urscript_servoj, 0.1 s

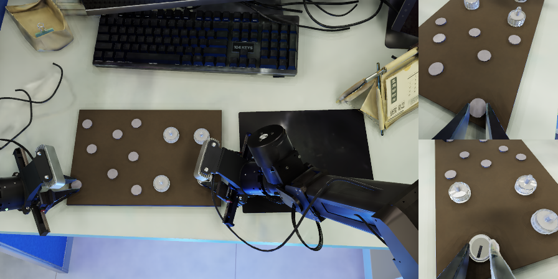R joints 37 109 49 17 -28 -27, 293 22 26, 19 76 -62, 97 -25 -1, 23. L joints 25 99 39 -28 52 89, 274 287 23, 35 -71 -62, -90 -43 -1, 19. Camera 23 -9 861, 38 4 -92, 3 -100 -3
servoj([0.6476, 1.9107, 0.8487, 0.2920, -0.4920, -0.4791]) # right
rq_move(187) # right
servoj([0.4444, 1.7245, 0.6827, -0.4924, 0.9098, 1.5593]) # left
rq_move(201) # left

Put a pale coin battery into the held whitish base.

rq_move(212) # right
servoj([0.4414, 1.7221, 0.6779, -0.5036, 0.9182, 1.5544]) # left
rq_move(223) # left
